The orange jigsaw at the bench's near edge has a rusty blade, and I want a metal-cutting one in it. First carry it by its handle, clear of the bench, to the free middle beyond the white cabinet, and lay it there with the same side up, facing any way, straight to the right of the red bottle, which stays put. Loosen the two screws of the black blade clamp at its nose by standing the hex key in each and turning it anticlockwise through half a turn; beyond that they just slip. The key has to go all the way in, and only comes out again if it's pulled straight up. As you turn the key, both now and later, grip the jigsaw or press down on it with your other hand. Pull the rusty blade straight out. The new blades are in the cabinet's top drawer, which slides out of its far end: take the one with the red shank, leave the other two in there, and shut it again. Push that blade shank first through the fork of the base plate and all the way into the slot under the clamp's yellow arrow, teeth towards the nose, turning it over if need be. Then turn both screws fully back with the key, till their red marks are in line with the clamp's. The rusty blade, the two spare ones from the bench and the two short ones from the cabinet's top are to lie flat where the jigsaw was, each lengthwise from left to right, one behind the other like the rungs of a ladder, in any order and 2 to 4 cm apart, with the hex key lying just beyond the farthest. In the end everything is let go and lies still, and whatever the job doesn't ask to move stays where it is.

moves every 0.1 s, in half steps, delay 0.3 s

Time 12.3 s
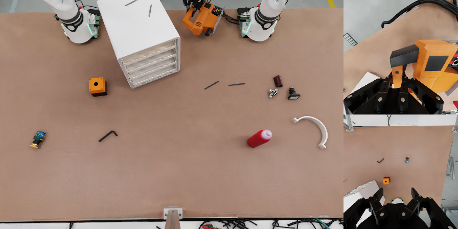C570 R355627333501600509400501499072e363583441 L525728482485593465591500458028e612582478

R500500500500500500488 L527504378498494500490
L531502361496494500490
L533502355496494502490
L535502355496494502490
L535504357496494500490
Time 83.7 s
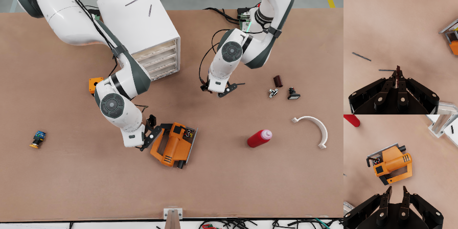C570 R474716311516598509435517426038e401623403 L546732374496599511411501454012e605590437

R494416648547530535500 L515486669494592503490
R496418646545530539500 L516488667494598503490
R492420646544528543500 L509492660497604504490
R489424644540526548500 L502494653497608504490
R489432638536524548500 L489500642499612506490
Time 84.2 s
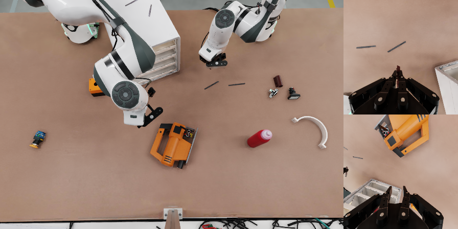C570 R467699342495591541420521443038e402618408 L550732409503599511400502509012e611583454

R488440632534522550500 L476504634501614506490
R497458605527520541500 L457512626502616504490
R503474578520516532500 L442518620504616503490
R515492542510514519500 L425526610504614502490
R523504521503510510500 L414538605506610501490
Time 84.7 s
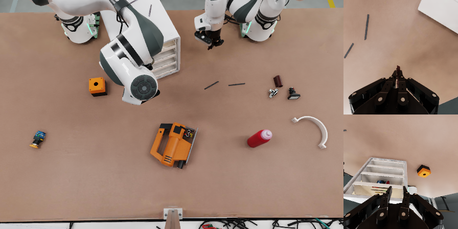C570 R458684369473572564410505456038e405618410 L553735438511599507433503574012e615581466

R529510509500510504500 L417556583508584499490
R531510506498508500500 L421570564510558499490
R533510504498508500500 L434572540512532501490
R533510504498508500500 L445568527512514501490
R529510503498506500500 L454552516508502501490
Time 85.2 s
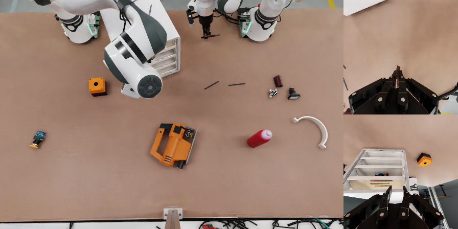C570 R456682374469566568409500458038e406618410 L546740454515599496492505600012e608583465

R522510499 L457534509506496503490
R514508496 L457518507502494504490
R507506495 L456506505502494504490
R502502496 L456502505500496504490
L458500505500496504490
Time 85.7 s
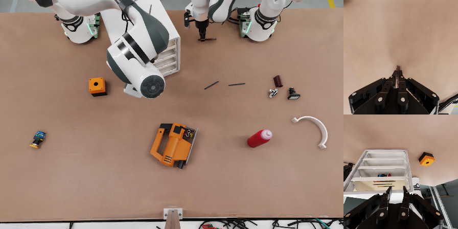C570 R460683375470566569408500461038e407619410 L545750457516599500499500600012e597586456

L460502505500496504490
L466502506
L478506505
L490506503
L498504500
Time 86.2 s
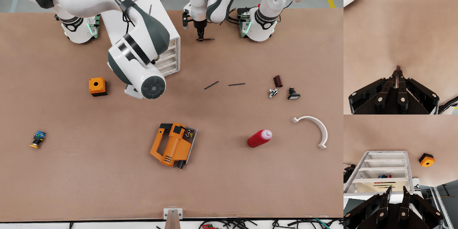C570 R461683374471567569408500461038e407620410 L541749457514599500498501600012e596587456

hold
L502498498
L502496498
L502496498
L502496498
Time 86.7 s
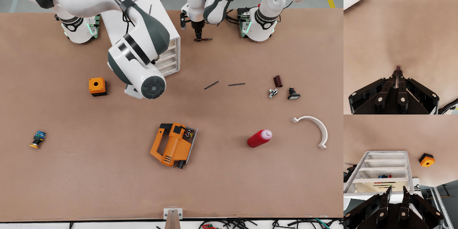C570 R461683374471567569408500461038e407620410 L539751458514599501497500600012e594588454

L502496498
L502496498
L502496498
L502496498
R497504506506500501462 L502496498500500500519
R495508513511502505462 L502496498500500500519
R491520523523502509465 L502492498500500500519
R486530532532502514481 L502488498500500500511
R484540532532502514500 L502462498
R486544530526502513500 L504440498
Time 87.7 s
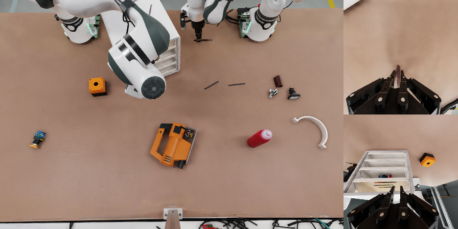C570 R460683376471565570408501461005e408621409 L539751457514599501497500600031e595588455

R487536528517502508500 L501420490503492506500
R488524532511502507500 L499408476505488511500
R486516534509502505500 L499410460508480519500
R486514536 L502418449509474525500
R486510536 L503426445509470527500
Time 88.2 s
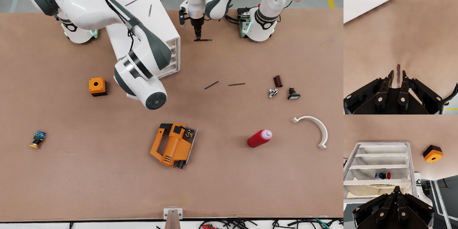C570 R457690382467552579408500461001e408625407 L536742457512599503492498600030e601585460

R486508536 L499432446512470529500
R486514534 L495434444512468531500
R486516534 L491434447512468531500
R487516528 L492436449512468531500
R491516521 L492436451514468533500
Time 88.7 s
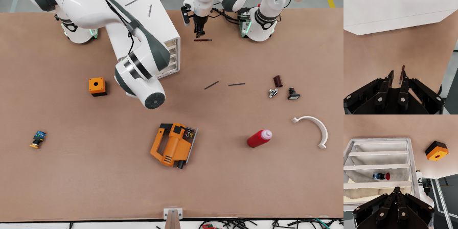C570 R456693387467550580407499463001e407621409 L533728447494599511473488595030e616581469

R494512513 L492436453514470533500
R497510508 L494438450516470532500
R500508500498496496500 L494438452516470532500
R503508494497496494500 L494438454516470532500
R506508485493496495500 L494436454516470532500
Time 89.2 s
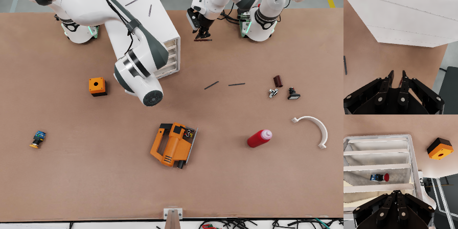C570 R454695390467549581407499463001e406618411 L530716436472595515455473585030e626580474

R509510477491496493500 L495436456518470532500
R512510468483496490500 L496436454518470534500
R512510464474496487500 L498436452518470536500
R511510460466496486500 L500436448518472536500
R505510461462494484500 L500436448518472536500
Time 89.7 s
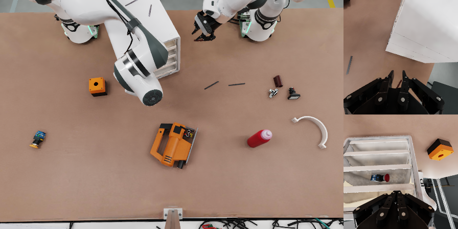C570 R455696389469551580407499464001e406616412 L528704425451586515444456570030e634581475

R498510464460492487500 L497436446517472536500
R494510468458490487500 L495434442517470536500
R490510469458490489500 L496434438517472538500
R490510469458490489500 L498432434517472538500
R490510467458490489500 L501432427515472540500e508502503
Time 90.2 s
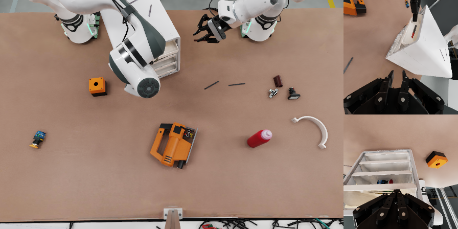C570 R460696383477569568406502466001e403609416 L528693414432572512443437552030e640582476

R490510465458490487500 L502432421515472540500e502500502
R493510457458490489500 L506434419515472538500
R496510448460490489500 L508434416515472538500
R502510435467490494500 L510434414513472539500
R507510425473490497500 L510436414513472541500
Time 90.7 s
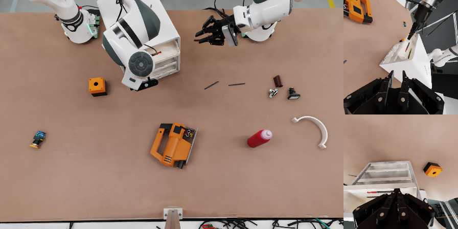C570 R462697378484585550406502466001e398600424 L528682403416553507451419532030e644582476

R514510414482490500500 L513438412513472541500
R521510405488490501500 L517440409513474541500
R530512398492488503500 L523444405511474541500
R534516395495488505500 L523452405511476537500
R528518412497488506500 L518472417505480528500
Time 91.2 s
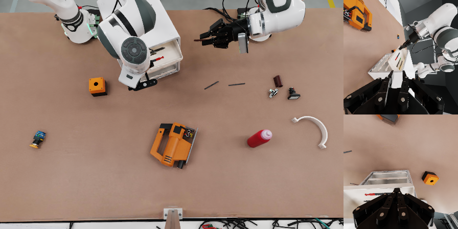C570 R464697369489592537406502467001e397598426 L530670390405531497469406514030e645582474

R525518420499490506500 L513482424505482522500
R520516429499490506500 L510486430502484518500
R514512434499490506500 L510488434502484516500
R511510440499490506500 L510490436502484514500
R507510445498490504500 L509494442499486512500
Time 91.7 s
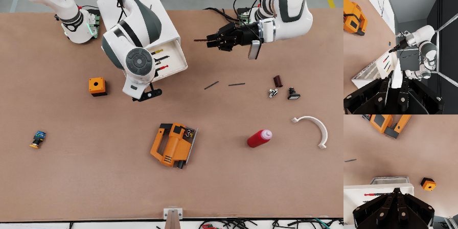C570 R469698358489593536406502466001e401604420 L534660380401512489488401504030e645582472

R504510453498490504500 L508500451497488508500
R503510457498492504500 L508504453497488506500
R501510460499492506500 L508504453497488506500
R501510460499492506500 L508502453497488508500
R501510458497492506500 L508500451497488508500
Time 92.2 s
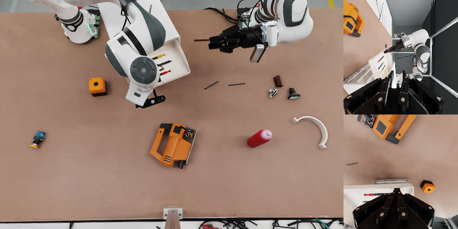C570 R472698352489593536406503465001e404610416 L535657376401505486495400500030e644582470

R501512460497492504500 L508504453497488506500
R498512466497492504500 L507508457496490502500
R496512470499492506500 L506510463496492500500
R493510475499492506500 L504512465496492500500
R493510477499492506500 L504512465496492498500
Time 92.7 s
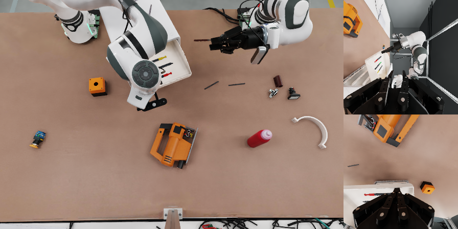C570 R473698350489593536406503465001e405613414 L536655374401500483500400498030e644582469

R493510477497492506500 L504512467496492498500
R493510477497492504500 L503512471496494498500
R497510478498492504500 L502510480
R502510480498494502500 L499506490
R502510482
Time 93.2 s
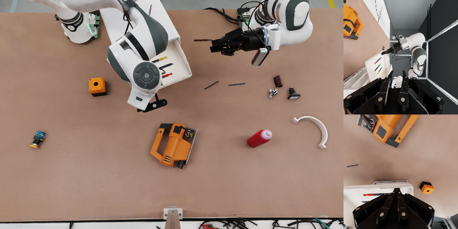C570 R472698349487592536407501464001e406615413 L536656370402500481500400499030e642581468

R502510484
R501510490 L501496506
R499510494 L501496506
R497510494 L501496506
R498510496 L501496506
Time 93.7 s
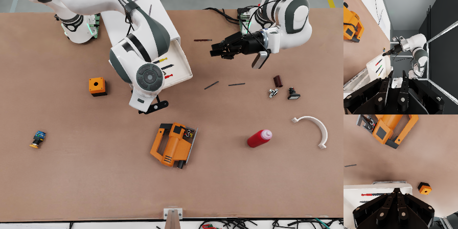C570 R472698347486593535407500462001e407617412 L536657368402500480500400500030e640581466

R498510496 L501496506
R498510496 L501496506
R498510496 L500496504
R498510496 L502496504
R498510496 L502496504
R498510496 L502496504
R498510496 L502496504
R498510496 L502498504
R498510496 L502500504
R498510496 L502502504
R498510496 L502504504
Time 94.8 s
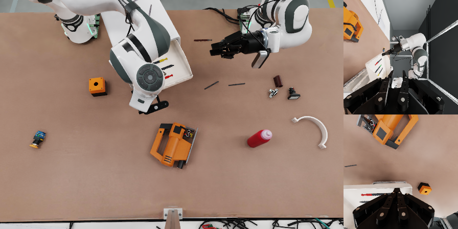C570 R473698347486593535407500462001e407617412 L536656369402500480500400500030e640581466

R498510496
R498510496
R498510496
R498510496
R498510496
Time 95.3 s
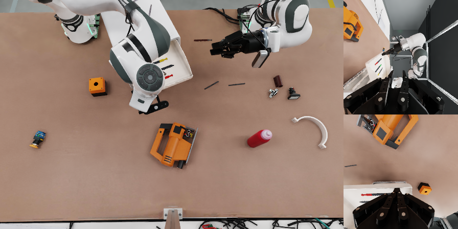C570 R473698347486593535407500462001e407617412 L536657369402500480500400500030e641581467

R497500494500500500524
R499490494500500500524
R501466492500500500522
R509444493500500498509
R514420500497490492500
R517402508497482488500
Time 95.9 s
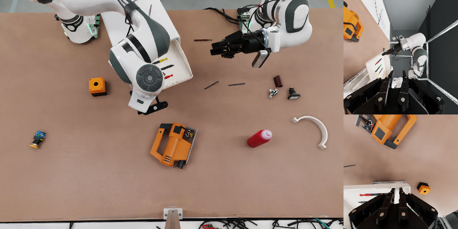C570 R471698346484592535407499462025e407618411 L536657369402500480500400500030e641581467

R527404521495456478500
R532410534494432470500
R536418544492416465500
R537428552489408461500
R533440558487404463500
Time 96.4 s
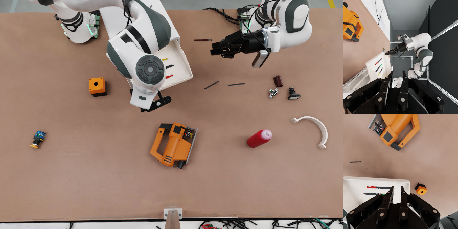C570 R475687345486594531416505446025e407617413 L536657369402500480500400500030e641581467

R526450563486400465500
R520460566484400468500
R518466566482400470500
R512474565480400472500
R510480565481400474500
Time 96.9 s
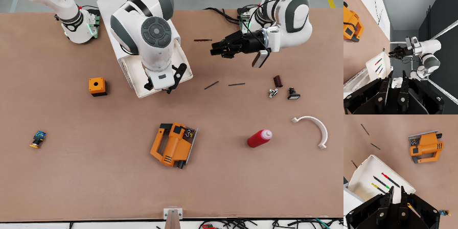C570 R486679351494598518467515407025e404607420 L536657369402500480500400500030e641581467

R503500558481418480500
R496518553484436486500
R487530540489462491500
R482532530493480495500
R479514523496492497500
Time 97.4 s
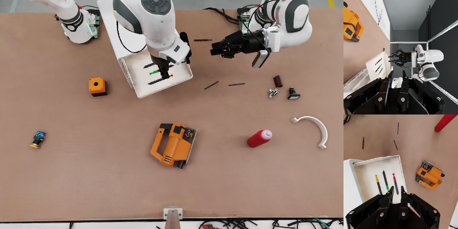C570 R492680358502600507527506404025e398598427 L536657369402500480500400500030e641581467

R480496519496498497500
R484482516
R486476516
R486474518
R484476518
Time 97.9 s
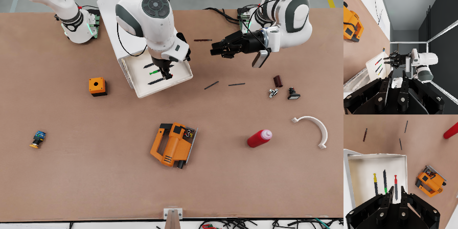C570 R492687359502600506535505407025e397596429 L536657369402500480500400500030e641581467

R484478518
R484486516
R486494514
R493502509
R498506504
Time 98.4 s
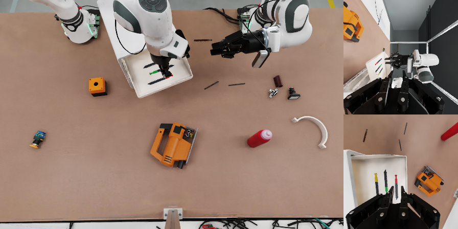C570 R491684360504600504536502407025e395594431 L536657369402500480500400500030e641581467

R504506500
R508504499
R508502497
R508500499
R508500499
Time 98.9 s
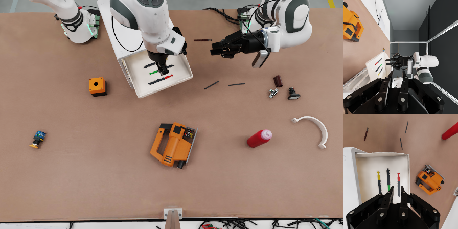C570 R489684362503600503536502407025e394593433 L536657369402500480500400500030e641581467

R508500499
R508500499
R508500499
R508500497
R508502497
R506502497
R504504498
R502504500
hold
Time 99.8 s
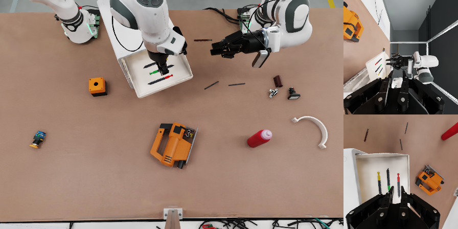C570 R490683362504600503535502406025e394593432 L536657369402500480500400500030e641581467

hold
hold
hold
hold
R498506502
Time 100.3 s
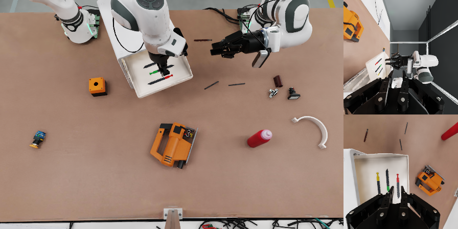C570 R490684361504600504535502406025e395594431 L536657369402500480500400500030e641581467

R498514502500498502500
R498534502500496502500
R498550502
R498546500
R498548500498494500500
R496542498496494498500
R496536498496494498500
R494532499494494499500
R492528499494494501500
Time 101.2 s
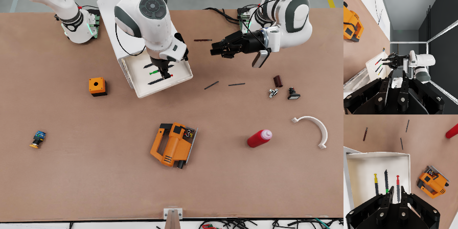C570 R491691362504600506535504407025e396595430 L536657369402500480500400500030e641581467

R492524499494494501500
R492522499494494501500
R492520497494494501500
R492520497494494501500
R494520497494494501500
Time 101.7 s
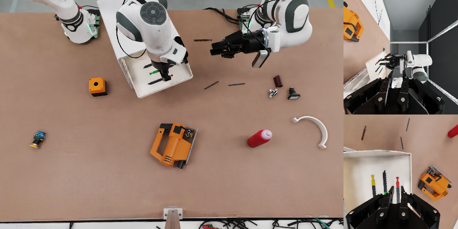C570 R491696362504600506536504407025e396596429 L536657369402500480500400500030e641581467

R493518495494494501500
R491516495494494501500
R491512495494494501500
R491510495494494501500
R491510495494494501500
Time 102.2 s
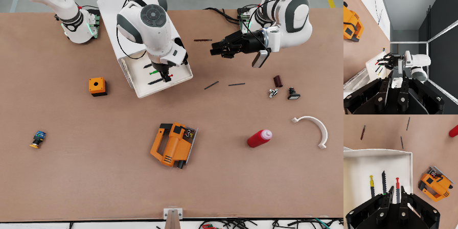C570 R491698363504600506536504407025e397596429 L536657369402500480500400500030e641581467

R491510495494494501500
R490510497494496503500
R488510499
R486508502
R486508504
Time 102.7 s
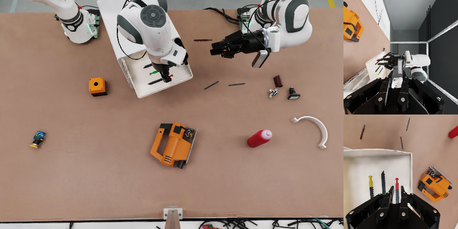C570 R492698362505600505537503407025e397596429 L536657369402500480500400500030e641581467

R486508504
R486508504
R486508504
R486508504
R486508504
R486508504
R486508504
R486508504500500504476
R486506504500500504476
R487506506500500504478
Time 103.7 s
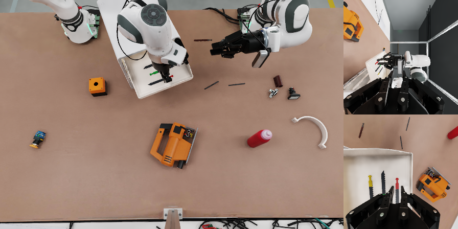C570 R492698361505600504538501407025e397596429 L536657369402500480500400500030e641581467

R487504506502500504489
R487504506502500504489
R487504506502500504489
R487502506
R485498506
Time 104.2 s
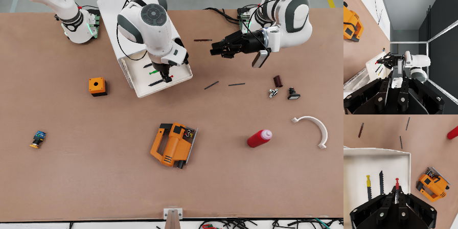C570 R492698361505600503538501408011e396596429 L536657369402500480500400500030e641581467

R485486506
R485472506
R484444504
R488416499
R493386495
R497368492
R501380494
R505400495
R508432497
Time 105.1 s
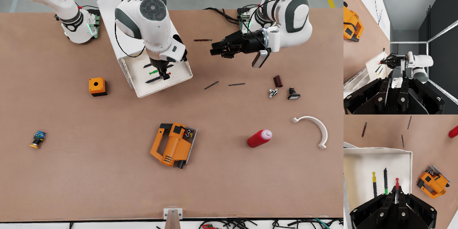C570 R489689362502600504538503408011e395594431 L536657369402500480500400500030e641581467

R510454499
R510466499503500496490
R510470499503500496490
R510472501503502496490
R510480503503502496490
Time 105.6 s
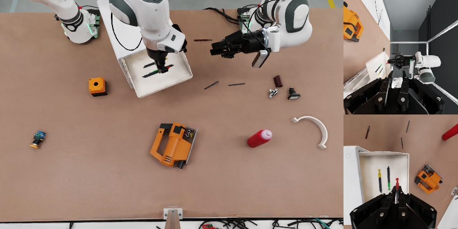C570 R488680361501600503538502408011e394592433 L536657369402500480500400500030e641581467

R508490503
R504498503
R502504502
R500504502
R500504500
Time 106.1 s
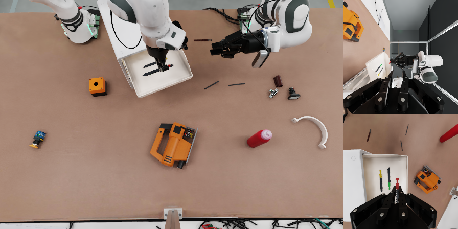C570 R489676361503600504538502407011e393592433 L536657369402500480500400500030e641581467

R500504500
R500504500
R500504500
R500504500
R500504500
R500504500
R504498498503510492490
R507492495506518485490
R513476488514542466490
R516464482520562453490
R511452478528578446490
R504446481536586445490
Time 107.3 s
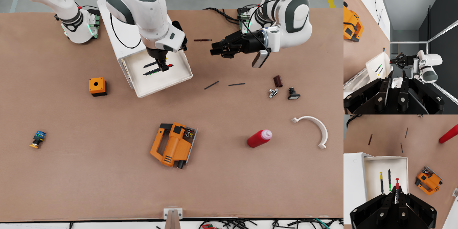C570 R491676361511599509532505405011e392592433 L536657369402500480500400500030e641581467

R502446486544586446490 L492500497
R503450490552584447490 L483500496
R505458491560578450490 L465500494
R505464489569574451490 L448502490
R506468487577566452490 L434504484
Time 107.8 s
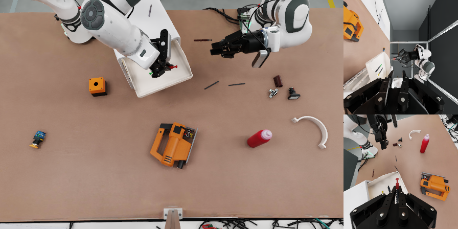C570 R497668356551584518494525403011e386589433 L536657369402500480500400500030e641581467

R508472485581560454490 L425508481
R508474487587550455490 L423512479
R512478486593540454490 L425514479
R516486484597530454490 L427514479
R520492479597522454490 L431512478496496498500
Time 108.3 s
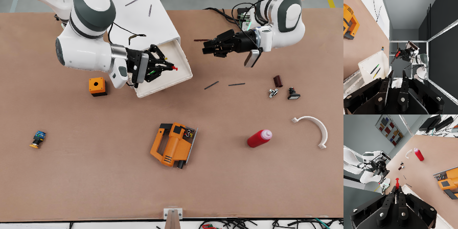C570 R500660353587544521476576439011e381589432 L526655369402500481501400499030e637581463

R518500482580514464490 L443512479494496499500
R516504484563508472490 L455510481494496499500
R513502490540504485490 L472510483494494499500
R510498497526500495490 L484510486496494500500
R508494499514500500490 L493508489496494500500
